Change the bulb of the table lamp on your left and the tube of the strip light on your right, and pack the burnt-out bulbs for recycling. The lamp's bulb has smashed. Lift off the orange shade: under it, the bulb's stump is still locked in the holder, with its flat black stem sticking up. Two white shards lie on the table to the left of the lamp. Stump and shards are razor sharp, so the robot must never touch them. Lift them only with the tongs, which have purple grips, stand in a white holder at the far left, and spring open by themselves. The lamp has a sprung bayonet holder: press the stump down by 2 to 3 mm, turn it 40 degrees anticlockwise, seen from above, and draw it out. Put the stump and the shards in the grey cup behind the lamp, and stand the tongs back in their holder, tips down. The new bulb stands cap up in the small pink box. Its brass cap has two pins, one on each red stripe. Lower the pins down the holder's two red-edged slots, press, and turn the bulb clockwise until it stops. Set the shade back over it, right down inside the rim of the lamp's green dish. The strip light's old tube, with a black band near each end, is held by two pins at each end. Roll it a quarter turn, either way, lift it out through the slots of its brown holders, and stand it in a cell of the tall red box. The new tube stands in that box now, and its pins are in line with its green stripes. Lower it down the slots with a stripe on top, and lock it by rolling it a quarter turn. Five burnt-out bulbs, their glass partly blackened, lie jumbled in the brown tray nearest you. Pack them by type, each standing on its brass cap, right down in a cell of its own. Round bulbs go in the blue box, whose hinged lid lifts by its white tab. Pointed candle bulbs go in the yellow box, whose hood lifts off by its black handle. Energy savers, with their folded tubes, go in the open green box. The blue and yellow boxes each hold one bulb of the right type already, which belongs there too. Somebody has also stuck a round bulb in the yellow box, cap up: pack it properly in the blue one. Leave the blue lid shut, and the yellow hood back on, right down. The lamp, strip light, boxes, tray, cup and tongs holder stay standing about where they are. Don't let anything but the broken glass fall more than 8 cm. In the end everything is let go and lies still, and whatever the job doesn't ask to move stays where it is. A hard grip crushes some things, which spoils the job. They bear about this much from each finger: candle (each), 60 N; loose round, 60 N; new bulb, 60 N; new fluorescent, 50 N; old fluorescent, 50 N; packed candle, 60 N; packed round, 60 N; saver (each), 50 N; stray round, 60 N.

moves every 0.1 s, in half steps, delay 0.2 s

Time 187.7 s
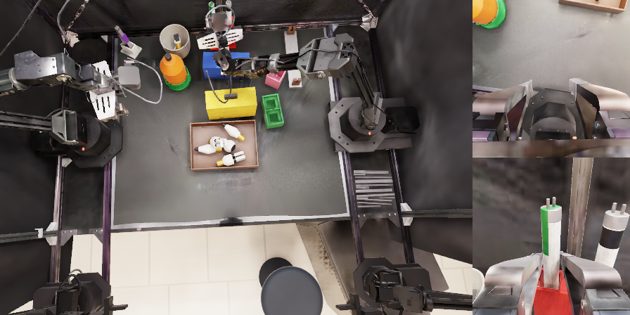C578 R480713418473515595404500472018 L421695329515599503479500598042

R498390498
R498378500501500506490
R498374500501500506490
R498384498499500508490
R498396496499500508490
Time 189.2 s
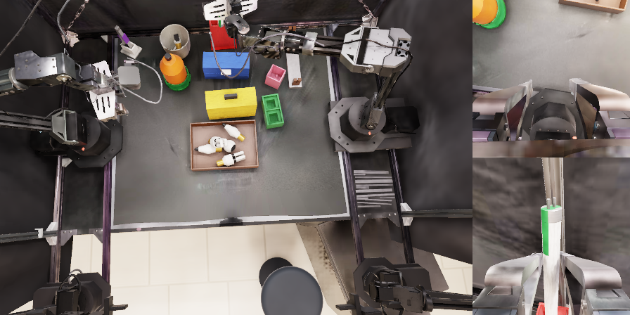C578 R489681414467529590406491468018 L421695329515599503479500598042

R559532471467490509490
R548528476473490508490
R552528478473490508490
R557538471469488507490
R546530476473490508490
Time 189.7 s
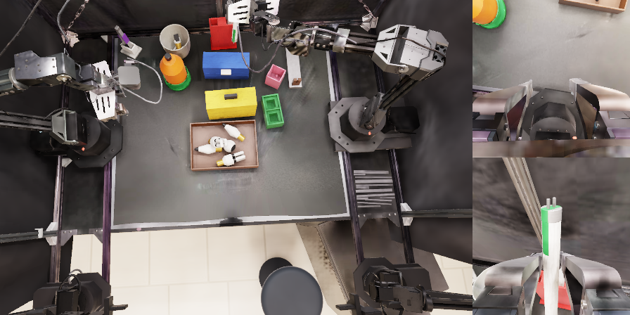C578 R502686409459546579409477466018 L421695329515599503479500598042

R548534478471490510490
R552542474465488509490
R542534482473492508490
R544536484471492510490
R548546478465488511490
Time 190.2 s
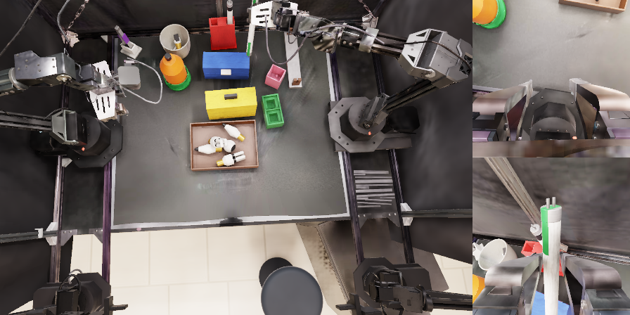C578 R513692405451558566413466465018 L421695329515599503479500598042

R537536485471494510490
R541538489469496513490
R544546482465490513490
R537538491471496512490
R541542495467500513490
